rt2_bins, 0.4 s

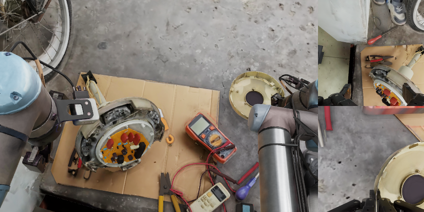R 838 -218 79, 9 15 -99, 51 84 17, 4. L 415 281 433, 2 14 -99, 98 18 4, 88. Camera 338 9 1035, 36 16 -92, 40 -92 0

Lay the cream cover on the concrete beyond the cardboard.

0 128 128 127 128 128 128 255 128 128 128 128 128 128 1
